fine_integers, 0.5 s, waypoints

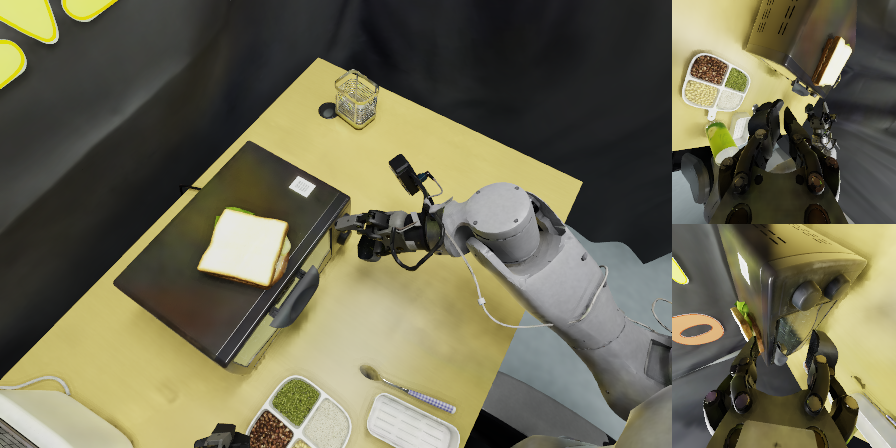R 451 -156 195, 79 29 -55, -51 -18 -84, 69. L 414 170 286, 43 -51 -75, 48 -57 67, 0. Camera 327 67 765, 25 -36 -90, -83 -56 0
45053,-15550,19453,-18286,12817,-6911,6850,41417,17044,28643,22917,8310,3166,0

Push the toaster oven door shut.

44563,-17052,20296,-18240,12838,-6921,6974,41389,17015,28625,22914,8310,3148,0
